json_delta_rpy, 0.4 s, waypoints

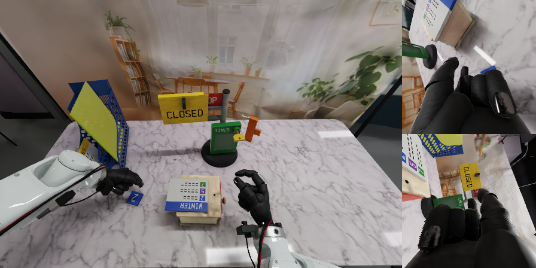R 350 -119 242, 59 46 66, -80 28 52, 23, tips 19 -122 196, 20 -155 194, -3 -121 122, 12 -123 89, 27 -118 103. L 397 209 103, 10 -94 -33, 18 34 -92, 20, tips -10 124 214, -17 150 198, -22 118 121, -8 119 114, 8 117 107. Camera 90 -12 704, 68 0 -73, 0 -100 0

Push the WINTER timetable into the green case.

{"right": {"grip": 0.28, "thumb": {"thumb_x": 0.9, "thumb_y": -0.8, "thumb_z": -0.6}, "index": {"index_x": 0.0, "index_y": 0.1, "index_z": 0.0}}, "left": {"position": {"x": -5.1, "y": -70.6, "z": 18.7}, "rotation": {"roll": -18.6, "pitch": 9.4, "yaw": -20.1}, "grip": 0.25, "thumb": {"thumb_x": 0.2, "thumb_y": 0.3, "thumb_z": -0.1}, "index": {"index_x": 0.1, "index_y": -0.2, "index_z": -0.1}}}
